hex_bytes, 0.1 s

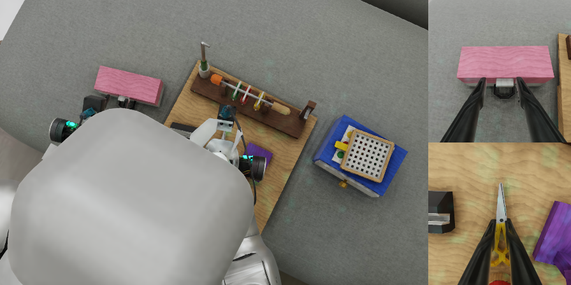R 14 986 148, 6 94 34, 99 0 -17, 10. L -178 941 227, 24 50 83, 97 -5 -24, 32. Camera 1007, 0 99 16, 100 0 0

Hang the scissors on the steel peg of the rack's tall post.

8167FD7C7800800800FFF800800800800800800333
